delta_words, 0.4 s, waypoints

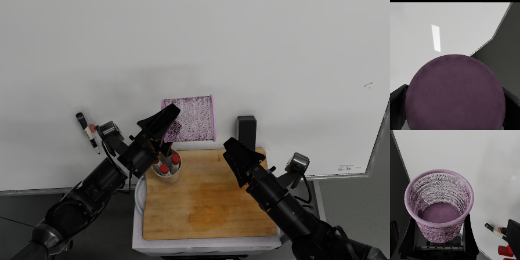R 62 557 217, -64 -3 77, 11 99 13, 99. L -53 532 271, 66 -12 74, 1 -99 -17, 85. Camera 813, -2 90 43, 100 2 0

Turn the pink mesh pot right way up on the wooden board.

R left 23 up 14 near 3 tipaway 2 cw 2 tipleft 7 open 1 L right 0 tipaway 0 close 10
